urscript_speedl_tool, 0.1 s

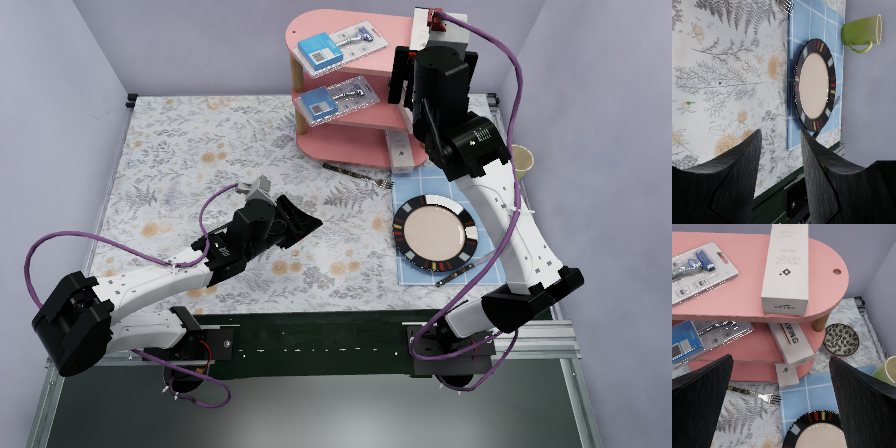R 172 532 572, 12 20 97, 99 -2 -12, 77. L -37 823 422, 58 44 69, 59 -81 2, 31. Camera 970, 2 89 46, 100 -2 0

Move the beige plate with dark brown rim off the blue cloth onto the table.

speedl(in_tool([0.004, 0.001, -0.001, 0.00, 0.00, 0.00]), a=5) # right
rq_move(38) # right
speedl(in_tool([-0.243, 0.006, 0.105, -0.09, -0.21, -0.51]), a=5) # left
rq_move(171) # left
